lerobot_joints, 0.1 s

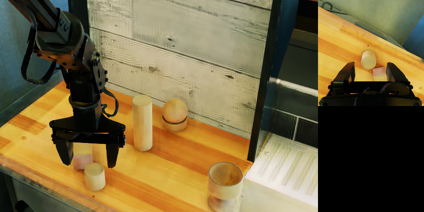R joints 23 19 29 2 39 -8, 272 117 55, 2 2 -100, -48 88 1, 55. Camera -100 -238 524, 67 43 -61, 54 -84 0
{"j1.pos": 23.0, "j2.pos": 18.7, "j3.pos": 29.3, "j4.pos": 2.2, "j5.pos": 39.0, "j6.pos": -7.5, "grip.pos": 99}

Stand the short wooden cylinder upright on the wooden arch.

{"j1.pos": 22.6, "j2.pos": 18.7, "j3.pos": 29.2, "j4.pos": 1.5, "j5.pos": 39.0, "j6.pos": -7.3, "grip.pos": 100}
